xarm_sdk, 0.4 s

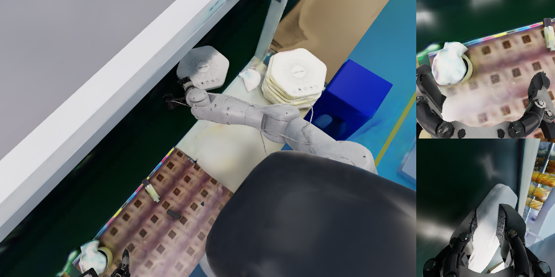R 651 -364 12, 74 -35 -57, 52 -24 82, 27. L 350 339 156, 77 -23 -59, -27 -96 2, 120. Camera 198 19 967, 19 -24 -95, -78 -63 0
right.set_servo_cartesian([650.6, -363.7, 11.7, 124.9, 0.0, 65.0])
right.set_gripper_position(193)
left.set_servo_cartesian([349.9, 338.7, 155.7, 178.5, -53.5, -14.7])
left.set_gripper_position(850)

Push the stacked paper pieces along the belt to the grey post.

right.set_servo_cartesian([649.2, -393.1, 10.2, 125.0, 0.2, 64.7])
right.set_gripper_position(196)
